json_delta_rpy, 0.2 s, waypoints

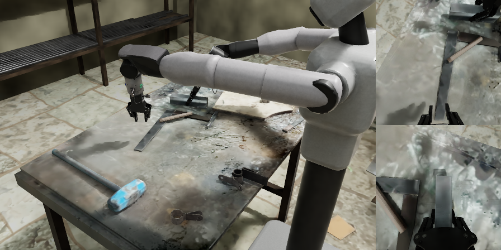R 642 -119 30, 43 15 -89, 34 -94 0, 34. L 631 208 101, 11 -22 -97, -89 -45 0, 29. Camera -186 1027 796, 50 -68 -54, -81 -59 0

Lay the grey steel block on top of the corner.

{"right": {"position": {"x": 8.7, "y": 3.3, "z": 14.0}, "rotation": {"roll": 0.5, "pitch": -1.5, "yaw": 0.0}, "grip": 0.00}, "left": {"position": {"x": 0.1, "y": 0.0, "z": 0.0}, "grip": 0.43}}
